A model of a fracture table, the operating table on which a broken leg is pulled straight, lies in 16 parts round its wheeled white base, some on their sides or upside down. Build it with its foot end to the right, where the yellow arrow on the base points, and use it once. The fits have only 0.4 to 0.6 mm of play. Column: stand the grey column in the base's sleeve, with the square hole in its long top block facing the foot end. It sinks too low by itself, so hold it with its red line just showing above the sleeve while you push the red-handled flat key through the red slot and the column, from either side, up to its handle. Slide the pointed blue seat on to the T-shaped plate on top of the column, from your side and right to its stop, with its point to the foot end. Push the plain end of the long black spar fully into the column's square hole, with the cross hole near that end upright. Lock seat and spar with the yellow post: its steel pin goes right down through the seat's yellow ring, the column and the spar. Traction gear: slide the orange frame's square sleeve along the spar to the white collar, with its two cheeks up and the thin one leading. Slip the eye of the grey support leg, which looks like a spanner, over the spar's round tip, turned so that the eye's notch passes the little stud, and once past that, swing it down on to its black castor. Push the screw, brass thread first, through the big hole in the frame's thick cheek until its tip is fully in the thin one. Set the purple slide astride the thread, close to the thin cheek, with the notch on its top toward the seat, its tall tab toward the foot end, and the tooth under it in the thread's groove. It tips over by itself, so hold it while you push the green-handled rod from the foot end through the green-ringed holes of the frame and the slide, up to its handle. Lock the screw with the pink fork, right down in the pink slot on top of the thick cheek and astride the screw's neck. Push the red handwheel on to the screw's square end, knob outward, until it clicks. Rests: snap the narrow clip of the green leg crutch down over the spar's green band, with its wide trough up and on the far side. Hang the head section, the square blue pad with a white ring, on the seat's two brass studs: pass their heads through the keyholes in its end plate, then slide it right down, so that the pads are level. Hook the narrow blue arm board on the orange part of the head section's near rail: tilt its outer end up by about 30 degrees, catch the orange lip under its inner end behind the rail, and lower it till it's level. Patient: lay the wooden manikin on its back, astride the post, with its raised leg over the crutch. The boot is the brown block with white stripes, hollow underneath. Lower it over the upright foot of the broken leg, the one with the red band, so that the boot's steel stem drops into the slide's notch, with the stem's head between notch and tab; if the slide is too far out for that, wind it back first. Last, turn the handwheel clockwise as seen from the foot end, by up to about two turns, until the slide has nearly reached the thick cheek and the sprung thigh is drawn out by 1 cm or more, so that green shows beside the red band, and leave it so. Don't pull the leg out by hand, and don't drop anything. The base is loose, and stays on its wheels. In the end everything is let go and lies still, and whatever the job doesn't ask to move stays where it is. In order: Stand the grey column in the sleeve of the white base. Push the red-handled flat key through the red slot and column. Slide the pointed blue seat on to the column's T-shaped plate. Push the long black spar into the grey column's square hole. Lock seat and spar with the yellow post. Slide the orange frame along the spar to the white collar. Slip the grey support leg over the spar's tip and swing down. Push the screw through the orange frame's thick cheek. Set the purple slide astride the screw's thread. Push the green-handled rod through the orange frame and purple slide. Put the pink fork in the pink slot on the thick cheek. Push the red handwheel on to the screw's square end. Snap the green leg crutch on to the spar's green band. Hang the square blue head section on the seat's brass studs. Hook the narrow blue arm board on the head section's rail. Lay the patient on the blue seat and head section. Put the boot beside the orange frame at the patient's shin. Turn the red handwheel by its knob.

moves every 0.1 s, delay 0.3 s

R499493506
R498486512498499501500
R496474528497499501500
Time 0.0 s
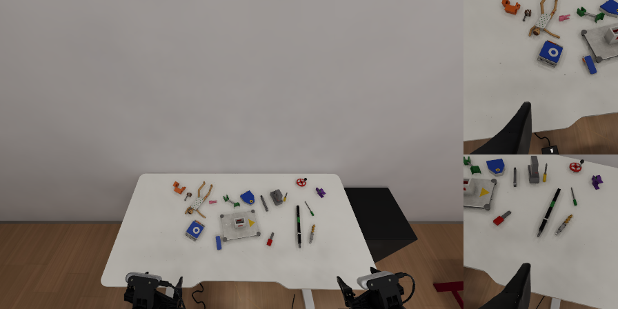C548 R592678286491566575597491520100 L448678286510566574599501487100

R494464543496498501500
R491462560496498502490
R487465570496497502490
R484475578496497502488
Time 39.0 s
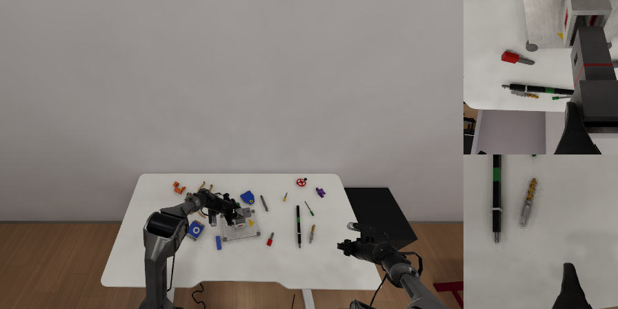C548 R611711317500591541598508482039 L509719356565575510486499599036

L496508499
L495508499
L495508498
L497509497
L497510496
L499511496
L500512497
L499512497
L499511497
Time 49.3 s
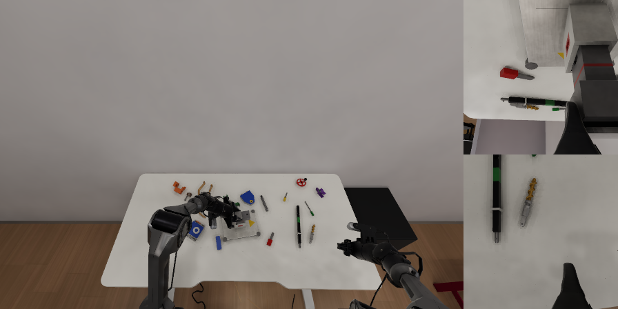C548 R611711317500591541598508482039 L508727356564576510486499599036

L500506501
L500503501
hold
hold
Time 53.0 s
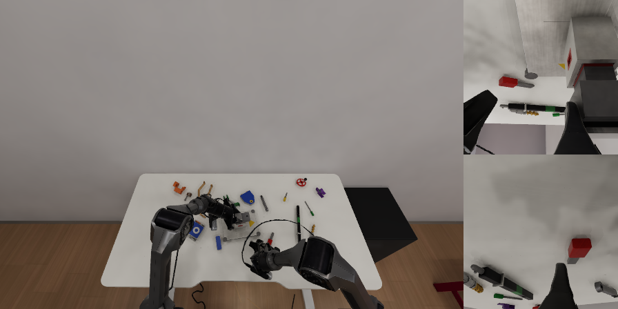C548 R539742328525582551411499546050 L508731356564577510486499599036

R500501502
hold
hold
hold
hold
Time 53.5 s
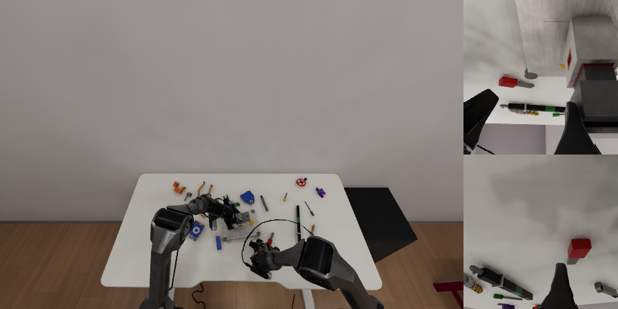C548 R539743328525582551411499546050 L508731356564577510486499599036

R503508505
R505516510
R507521513
R506522513
R504518511499500501494
R502514509499500501494
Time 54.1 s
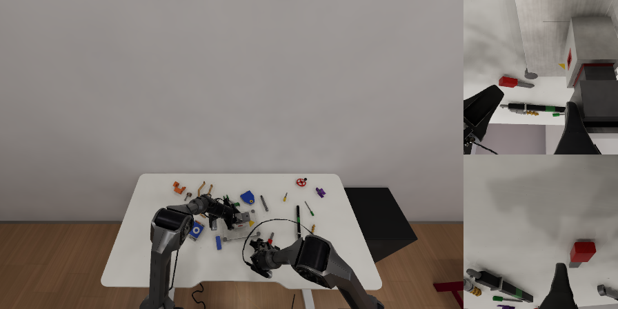C548 R541746330526582551411500546050 L508731356564577510486499599036

R500509505500500501494
R500506503
R500503501500500500490
R499501501500500500491
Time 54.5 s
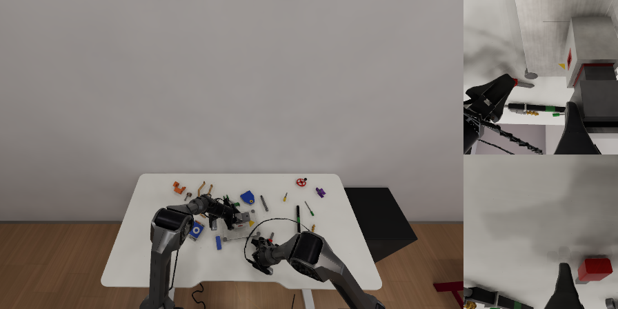C548 R543751334526582551411500546044 L508731356564577510486499599036

R499501500499500500491
R500501499499500500494
R501501499499500500492
R501502498499500500494
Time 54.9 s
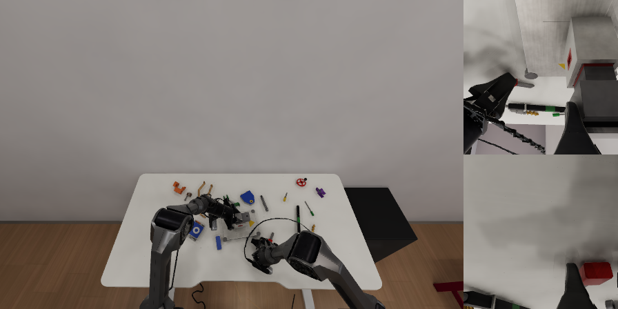C548 R542752335526582551411499546033 L508731356564577510486499599036

R501501498499500500473
R501501498499500500475
R501501498499500500481
R500501499500500500481
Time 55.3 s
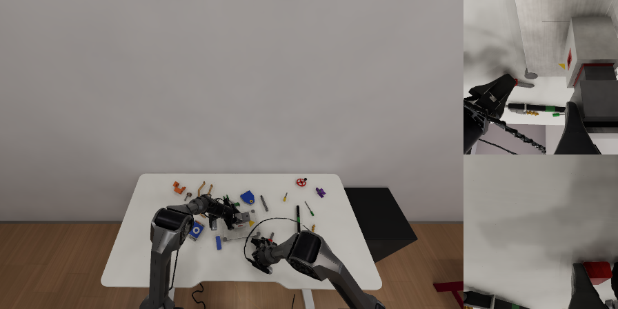C548 R542752335526582551411499546022 L508731356564577510486499599036

R500501499500500500481
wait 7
R501490499
R501479499
R491469501501494499490
R480461505503488499490
R456469504507473499490
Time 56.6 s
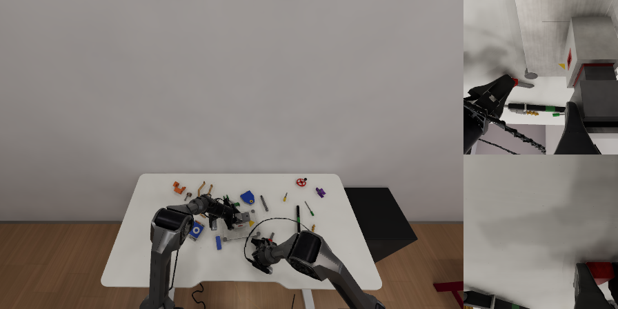C548 R543752335526582551412500547020 L508731356564577510486499599036

R435480502509461498490
R427488497510458499490
R427492494509459499490
R445494497507469499490
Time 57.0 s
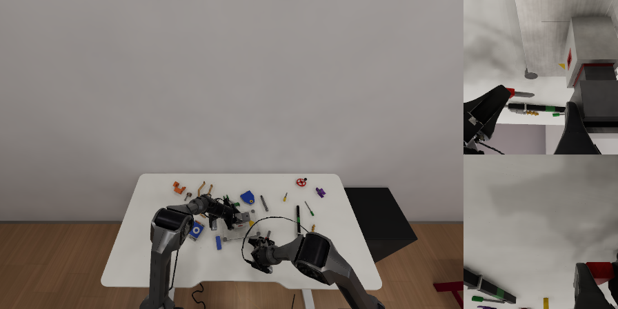C548 R536745334519582555405500533020 L508731356564577510486499599036

R459494504506478499490
R475492512505487500490
R484491516504493500490
R490491516504496500490
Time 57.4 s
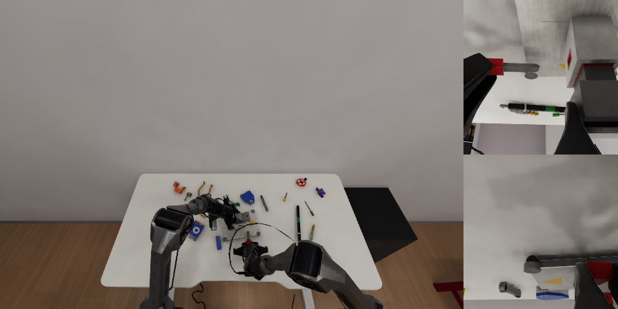C548 R517745332496578562400500494020 L508731356564577510486499599036

R493492515504498500490
R494492511503499500490
R494492509503498500490
R495491507503498500490
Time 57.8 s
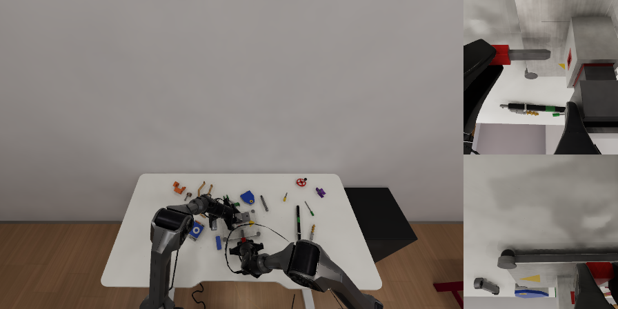C548 R512745334491578563401500486020 L508731356564577510486499599036

R496492506
R496492506503499501490
R496492506503499501490
R496492506
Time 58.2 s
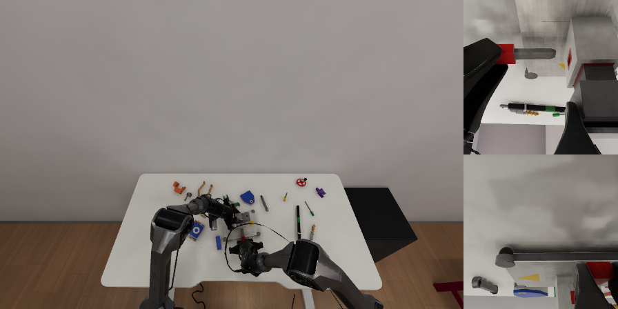C548 R512745335491577563401500485020 L508731356564577510486499599036

R497493505
R498494504
R499495503
R499496502
R499497501
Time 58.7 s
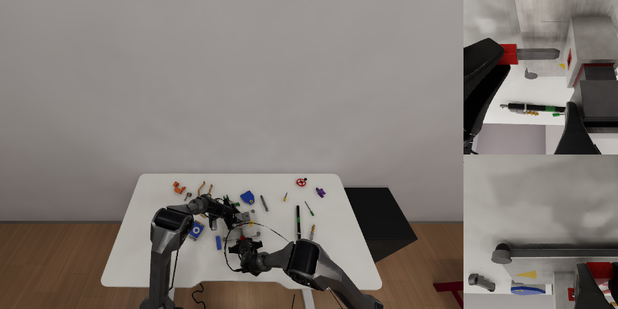C548 R511745336490577563401500484020 L508731356564577510486499599036

R499498501
hold
hold
hold
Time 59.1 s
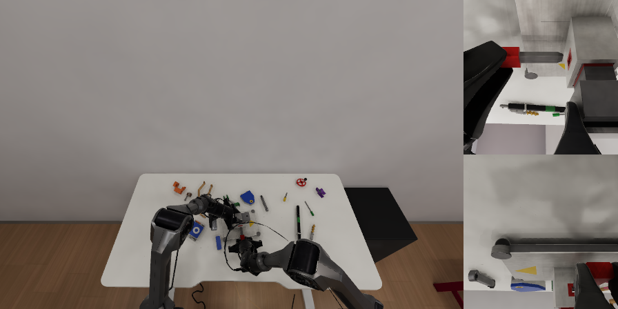C548 R511744337490576564401500484020 L508731356564577510486499599036

R500499501
R501499503500499499490
R501499503
R500500503
R499501503
R499501503
R499502503
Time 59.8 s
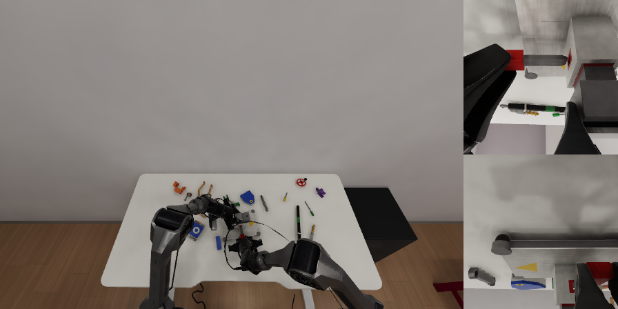C548 R511743338490576565401500484020 L508731356564577510486499599036

R499502504
R499502504
R500502503
R500502502
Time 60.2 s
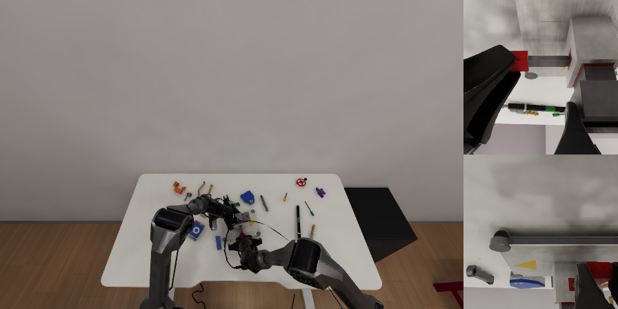C548 R511743339490576565401500483020 L508731356564577510486500599036

R500502501
R500502501
R500501501
hold
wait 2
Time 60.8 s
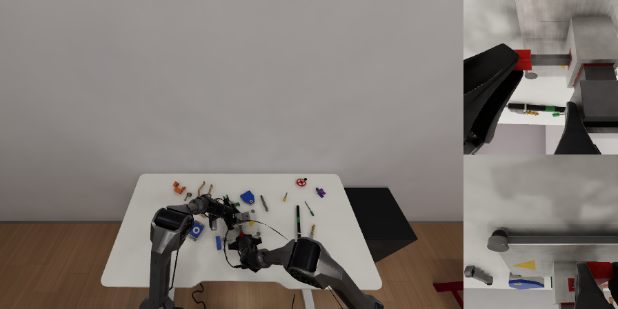C548 R511743339489576564401500483020 L508731356564577510486500599036

R501501502501499500507
R501501504502498501500
R500501508
R498501510
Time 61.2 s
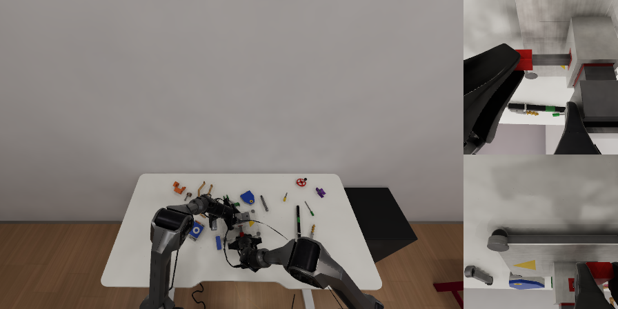C548 R511743340490576564401501483020 L508731356564577510486500599036

R497501512
R497501515
R497501512
R497502511
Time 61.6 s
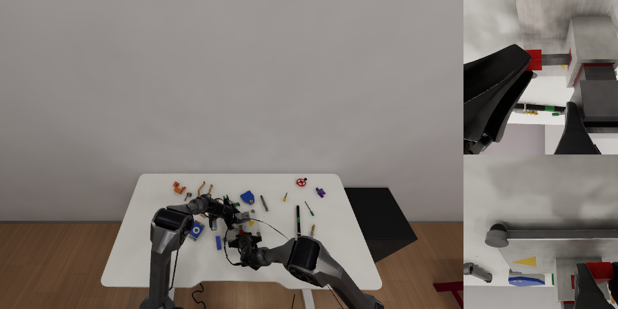C548 R511743343489574566401500483020 L508731356564576510485500599036

R497501511
R497501509
R498501506
R498501504
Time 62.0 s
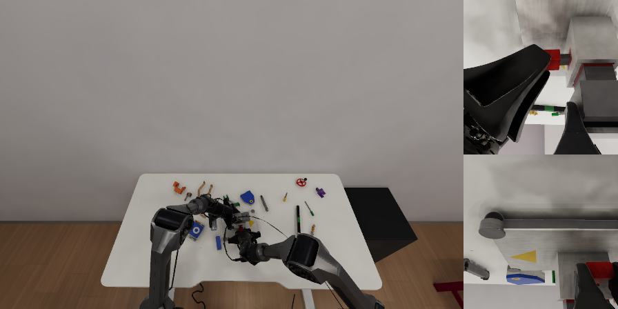C548 R510743346489574566402500483020 L508731357564576510485500599036

hold
hold
hold
hold
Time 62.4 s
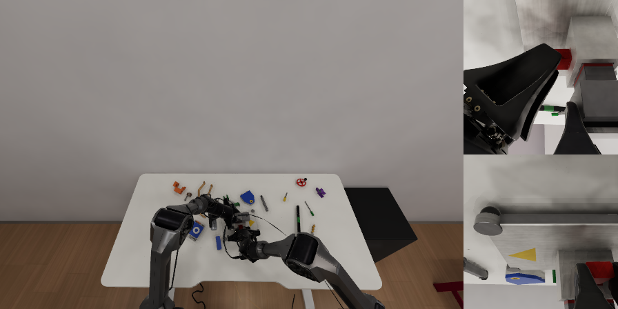C548 R510743348489574566401500483020 L508731357564576510485500599036

R499501499499499500490
hold
R499501499499499500517
R499500499499499500517
R500501498500500500511
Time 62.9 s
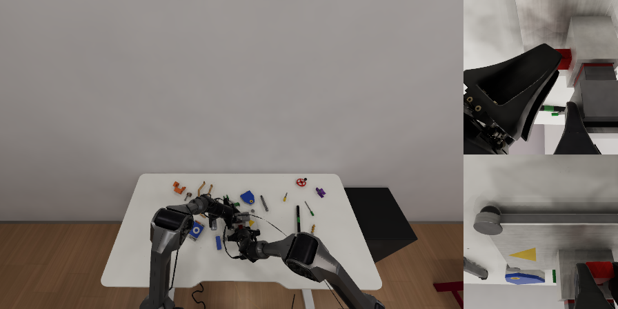C548 R510743349489574566402500483020 L508731357564576510485499599036

R501502496
R502501496
R503502497
R503502497
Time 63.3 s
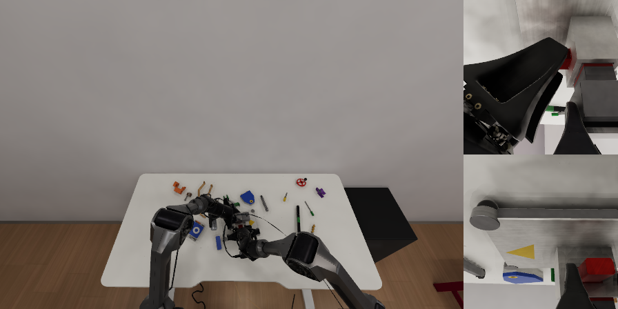C548 R509743349488575566402500481035 L508731357564576510485499599036

R502501498
R501500498
hold
hold
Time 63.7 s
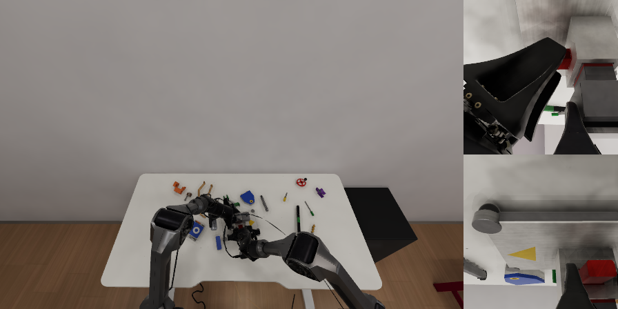C548 R510743349488575565402500482035 L508731357564576510485499599036

hold
hold
hold
L500500499500500501514
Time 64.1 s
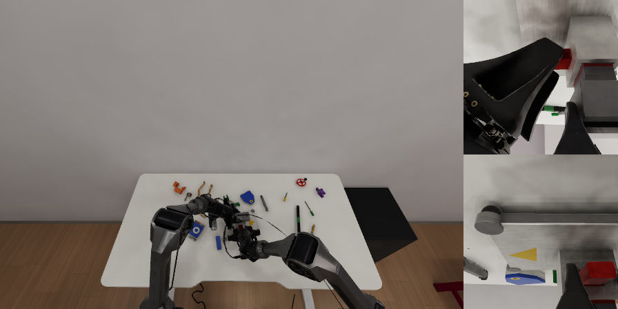C548 R510743349489575566402500482035 L508731357564576510485499599036

L500500499500500501514
L500500500500500500509
hold
hold
hold
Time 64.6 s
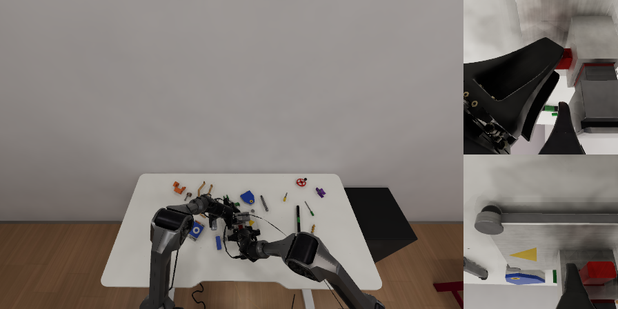C548 R510743349489575566402500482035 L508731357564576510485499599048

L493492499
L486483498
L481479497500501500500
L479479495500501500500
R501492493 L484483499506508502500
R503485486 L490485502512514504500
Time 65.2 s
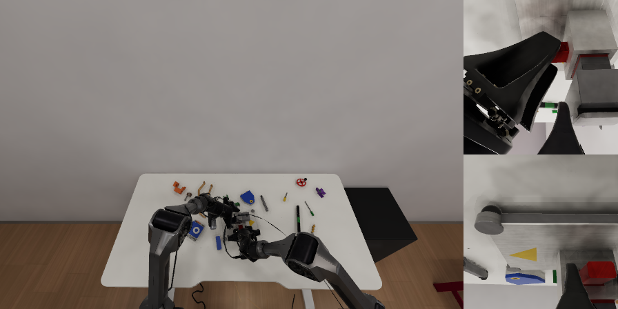C548 R510743349489575566402500482035 L507727357564576511486497599048

R505477482500501501500 L496485509523524507508
R506473482500503501500 L501483515531532510508
R518463491500511505500 L504480520536538512509
R529454500500519508500 L506479522539540513506
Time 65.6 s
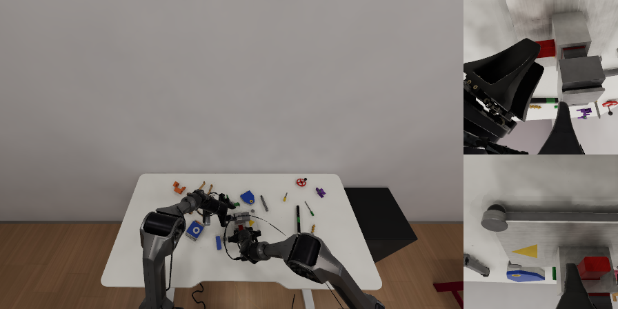C548 R510740346488575566402501482035 L502721357563577512495489599050

R543445505500528512500 L506478523540541514508
R553441506499534514500 L505477523541541515506
R563445501497538516500 L506481525540541517507
R569450497495540517500 L507485527539541518505
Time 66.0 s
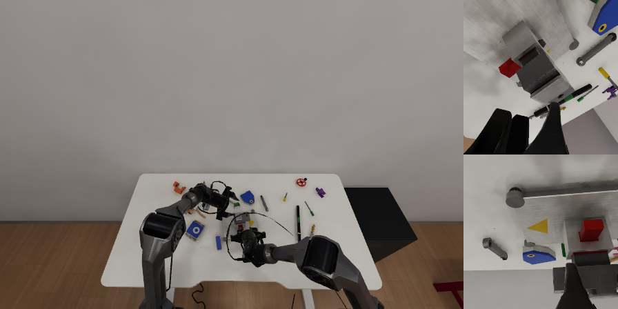C548 R515727343492573567400495494035 L503715363560578516537455582061

R575465492491543519500 L509499530537542519508
R578477489488546521500 L510514531535543521506
R576492487486548523500 L511532531533544523507
R571500486486548525500 L511541531531544523505
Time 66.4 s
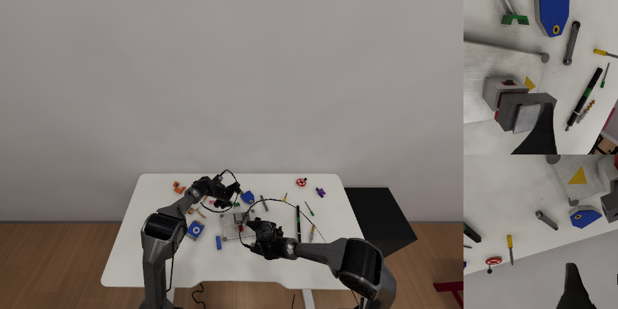C548 R534708342506574566408478533035 L506708371557579523573439531070

R562504485487548527500 L512545530530545523508
R555503484489547529500 L513546530529545523506
R544501484491547530500 L512544526527543522507
R537498485494546531500 L512542523526540521500
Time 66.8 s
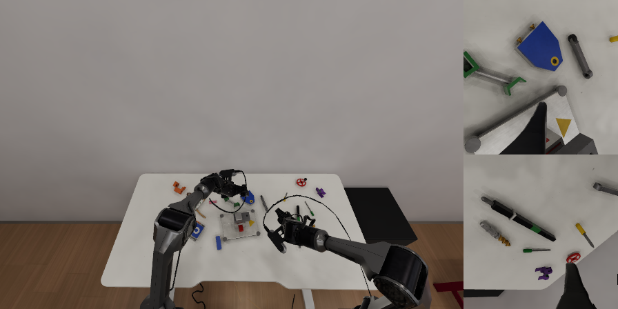C548 R560704338519585549445468577035 L510717380551582524585456470079

R530495487497547532500 L511537518519531516500
R526493489500547532500 L511532516514522511500
R523490493502547532500 L509525512508511506500
R522489496504547531500 L507520509504505503500
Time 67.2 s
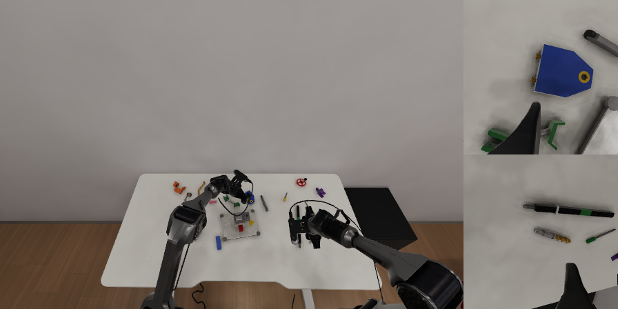C548 R577704331513594530503469595035 L514731388545586525565488425087

R526493498506549529500 L506515507
R531498498506550526500 L505511506
R539507495506552522500 L503508504
R545513492505553519500 L502506502
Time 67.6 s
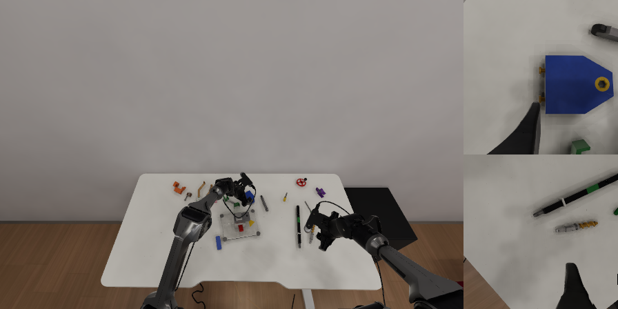C548 R586702327497596528559479578035 L517738391543587526553499415087

R544515489505549516500 L501505501
R541515489505545513500 L500504501
R533511491505536509500 L500504501
R527508494504529506500 L500504501
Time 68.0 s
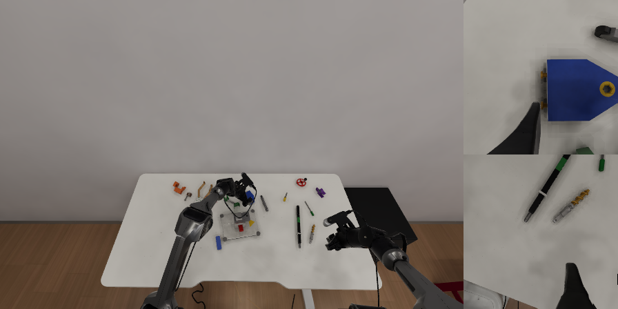C548 R598706322493594534595496532035 L518740392542587526553500415087

R520504497504520503500 L500504501
R516501499504515502500 L501503501
R513500501504511501500
R511499502503509500500
